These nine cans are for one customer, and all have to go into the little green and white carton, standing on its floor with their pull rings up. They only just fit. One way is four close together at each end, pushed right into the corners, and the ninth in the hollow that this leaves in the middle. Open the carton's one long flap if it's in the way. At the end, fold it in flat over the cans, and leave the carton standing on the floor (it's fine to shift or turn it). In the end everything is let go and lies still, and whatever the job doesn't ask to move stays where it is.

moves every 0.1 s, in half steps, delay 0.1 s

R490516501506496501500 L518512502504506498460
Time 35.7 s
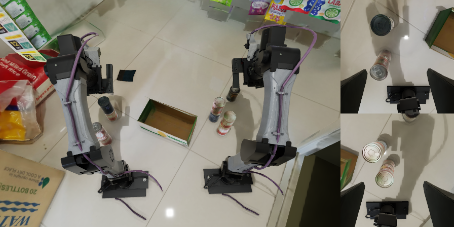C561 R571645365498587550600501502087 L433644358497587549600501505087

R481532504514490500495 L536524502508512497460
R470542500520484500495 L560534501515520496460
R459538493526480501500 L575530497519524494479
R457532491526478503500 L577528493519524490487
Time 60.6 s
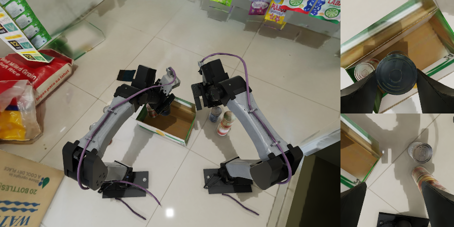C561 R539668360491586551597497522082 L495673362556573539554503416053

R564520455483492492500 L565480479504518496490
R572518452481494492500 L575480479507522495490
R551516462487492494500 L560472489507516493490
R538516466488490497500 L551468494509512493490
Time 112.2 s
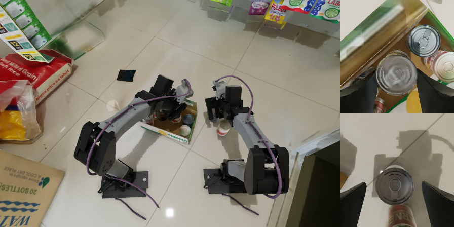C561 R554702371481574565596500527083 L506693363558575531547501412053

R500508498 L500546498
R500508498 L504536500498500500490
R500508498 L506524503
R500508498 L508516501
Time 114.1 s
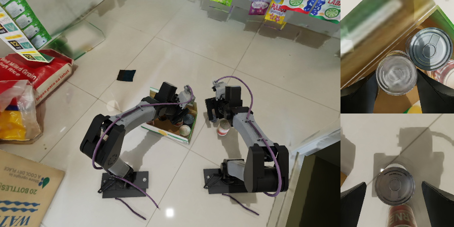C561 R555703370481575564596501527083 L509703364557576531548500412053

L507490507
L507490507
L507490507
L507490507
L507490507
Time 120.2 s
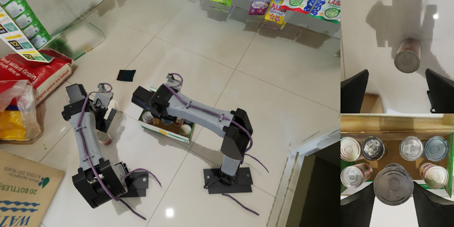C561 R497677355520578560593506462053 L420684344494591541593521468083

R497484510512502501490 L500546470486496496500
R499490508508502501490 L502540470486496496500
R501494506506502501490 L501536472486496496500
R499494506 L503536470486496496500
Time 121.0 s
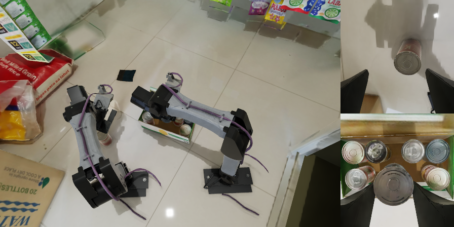C561 R497676356520576562592508462053 L419686344493591541593521469083

R500494504 L503532472489498495500
R500494504 L505532472489498495500
R500496504 L505532472489498495500
R500496502 L505532472489498495500
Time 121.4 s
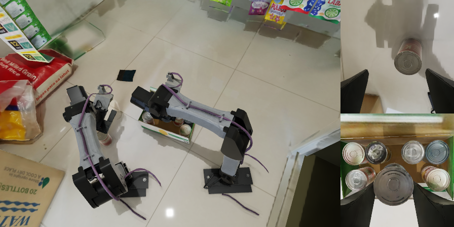C561 R497675357520575563592508461053 L419686344493591541593521469083

L505532472489498495500
L505532472489498495500
L507532473489498495500
L507524479490498497500
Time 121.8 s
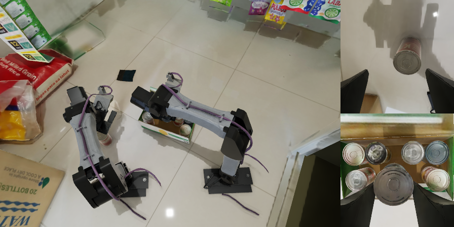C561 R497675357520574564592508461053 L419689342494592538593519469083

L504514486494498497500
L503512488
L503512488
L503512488
L503510488
L503510488
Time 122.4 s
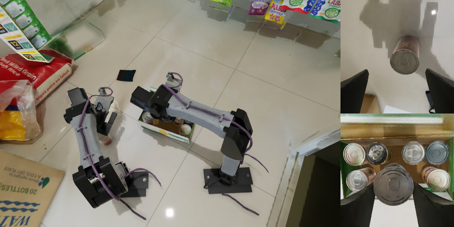C561 R497675357520574564592508461053 L419689342494593538593519469083

L501508490
L501506490
L501506490
L501506492
R498516504498500496490 L501524490489500495500
R493532507495500489490 L501544490479500489500
R493554507492500483490 L501560488469500486500
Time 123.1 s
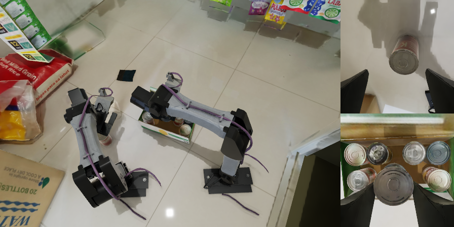C561 R496675357520574564592509461053 L419691342495593535593517468083

R491574507486500478490 L504566486468500484500
R493584505488498480490 L504556484471500487500
R496584504491498487490 L506546485477500489500
R506586497495498491490 L504528486485500494500
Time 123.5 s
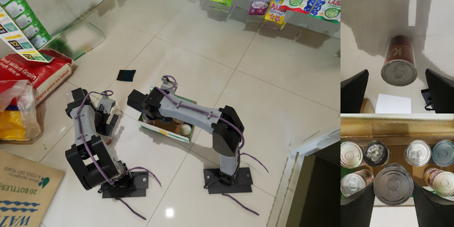C561 R493684359523574563592504461053 L420701341504598519594503467083

R517588492493498491490 L503516488490500497500
R519578490493498491490 L501508490
R521562494495498491490 L501506490
R520552498495498493490 L501506490
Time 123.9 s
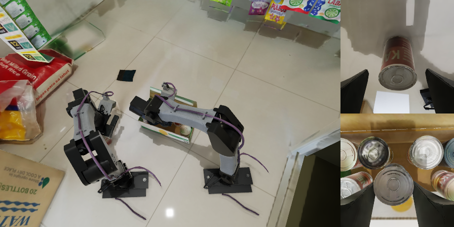C561 R493695359523574563592505461053 L420702340504598517594502467083

R520542498495498491490 L501506492
R524530503493496491490 L501506490
R525524507493496491490 L501506492
R527522509493498491490 L501506492
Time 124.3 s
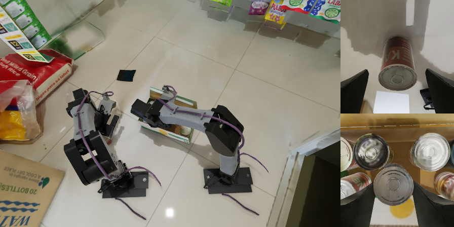C561 R493698359521574563593505463053 L420702340504598517594501467083

R531520514493500491490 L501506492
R530518518495500493490 L501506492
R528516517497500494490 L501506492
R526512515497502494490 L501504492
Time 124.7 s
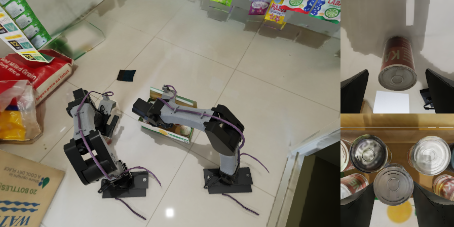C561 R494700360521575562593503464053 L420702340505598517594501467083

R525508513499504494490 L503504492
R523506513 L503502494
R521506511 L503502494
R521506512 L502502496
R521506512 L502502496
R521506512 L502502496
R521506511 L503502494
R521506511 L503502494
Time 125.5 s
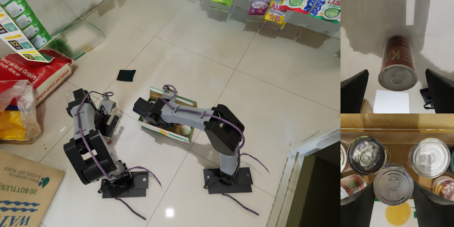C561 R495700361522576562594502465053 L420703340504599516594501467083

R519506510 L500502496
R519506510
R519506510
R519506510
R517506508
R517506508
R515504508
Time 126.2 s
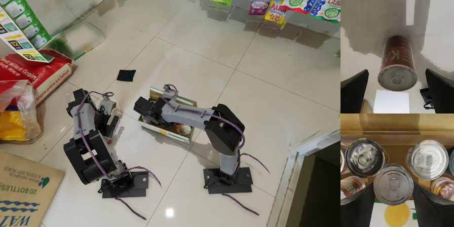C561 R496700361522576561593502464053 L420703340504599516594501466083

R513504506
R511504505
R511504505
R511504505
R511504505
R512504503
R511504505
R508504503
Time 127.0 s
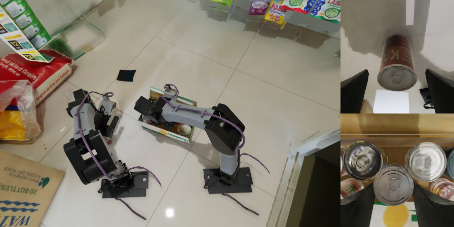C561 R497700362523576561593501463053 L420703340505599516594501467083

R506504501
R506504501
R506504503500500498514 L500500500500500500460
R506504501500500498505 L500500500500500500460
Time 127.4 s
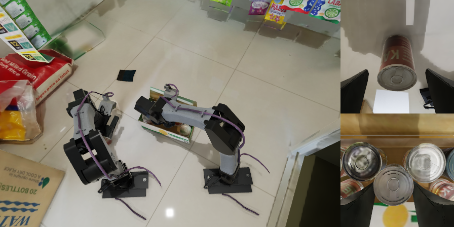C561 R497700362523575562593501463055 L420703340505599516594501467066

R506504501 L500500500500500500474
R507506495 L500500500500500500488
R505506495 L500500500500500500488
R505506495 L500500500500500500488
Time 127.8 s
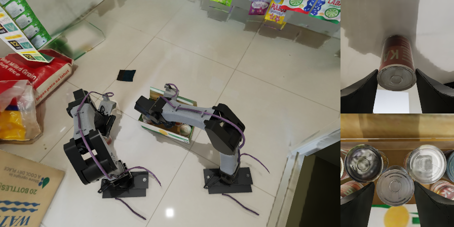C561 R497700363523575562593502463058 L420703339505599515594501467053

R505506495 L502500500
R505486495502500504500 L500478504511498505490
R504466496505500509500 L497456506521498511490
R502438496506498515500 L497412508523502511490
R502420496508498517500 L497374512521506511490
R521422490501494512525 L507370527519510508490
R538426488493490505525 L517378542521514511490
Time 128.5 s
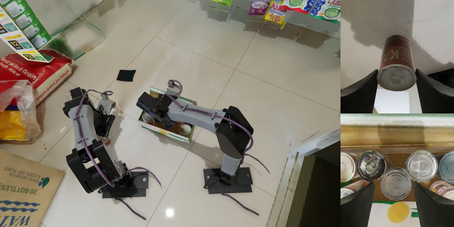C561 R499689363519572567592511463068 L421690337503598519594504466053

R556450486486484502514 L540412537517522506490
R563474481482478502500 L553438532513526506490
R568500472476474499500 L555452531514526504490
R570518466472470495500 L565454530514526504490
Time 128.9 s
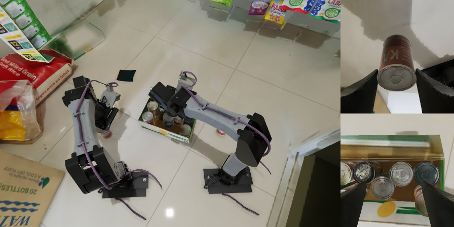C561 R510680364517572567592512464082 L427682340505598519588505454053

R569524464470470495500 L573454533514528504490
R567524464472468497500 L581454534514528502490
R538520470476472499500 L555460527514516502490
R536518470476470499500 L555462527512514501490
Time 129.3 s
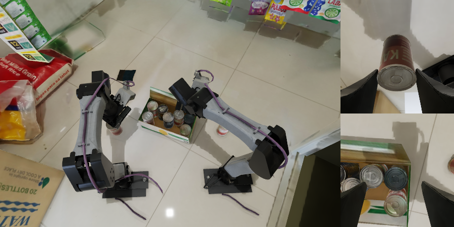C561 R525680362515577562595507469082 L440680343508598518578505438053

R544522469476470499500 L565462526510518501490
R562522467474470501500 L583462532510524499490
R536516470479472504500 L559468527510516499490
R534518472477470503500 L559468525508516499490
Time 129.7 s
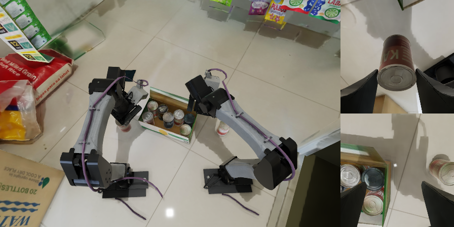C561 R538680360513580558597503475082 L452677346511598517568505427053

R542522469475468503500 L567466526508520499490
R558522469474468501500 L585462530508526497490
R530518469477468503500 L562468523509516495490
R526522471475464505500 L564468524509516495490
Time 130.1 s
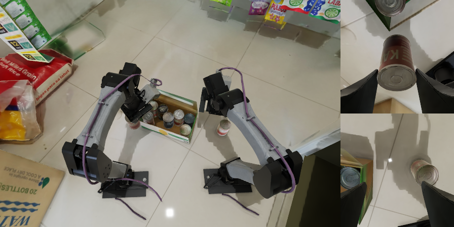C561 R548680359512583554598500479082 L461675348512598515559505419053

R532526469471460505500 L574466525509522495490
R536524470471462505500 L584466526509526495490
R531534473477462507500 L574470523507530495490
R527542479483466510500 L562474519507532495490
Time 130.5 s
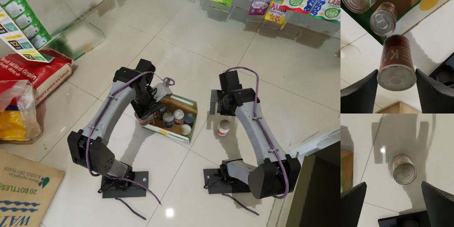C561 R559682356510588546599495487082 L471674351514598513548505412053

R516544482487470511500 L550476516507528493490
R495536487490474513500 L550484516507522493490
R481528492492476513500 L553488514507518491490
R475526493494480513500 L553492512507514491490
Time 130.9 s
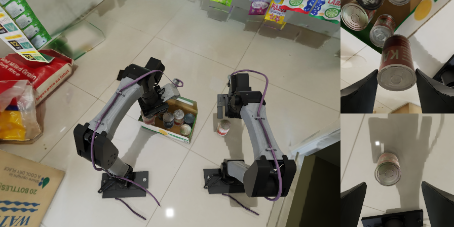C561 R566687354508591541600493494082 L477674353514599510536504407053

R474524495494484513500 L549490514507510491490
R475522493494486513500 L545488515509508491490
R474518495494488513500 L537486514507506491490
R475516493494488513500 L532486516509504489490
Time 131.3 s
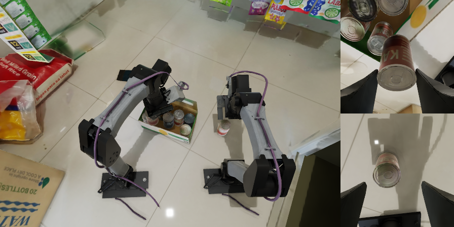C561 R566688354508591541600493497082 L481676353514599508532503405053

R474514495496490514500 L529490513509504489490
R472514495496490514500 L529494511509506489490
R472512495494490513500 L526500505505508491490
R472512495494490513500 L522502501503506492490
